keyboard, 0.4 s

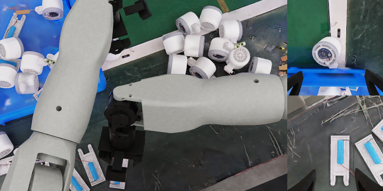R -53 938 143, -4 91 -41, -99 1 11, 55. L -85 884 458, 0 100 0, 33 0 -94, 89. Camera 1010, 0 95 32, 100 0 0

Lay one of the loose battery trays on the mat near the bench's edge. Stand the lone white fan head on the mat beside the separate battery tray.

R> a7 f24 w6 L> a13 f38 w13
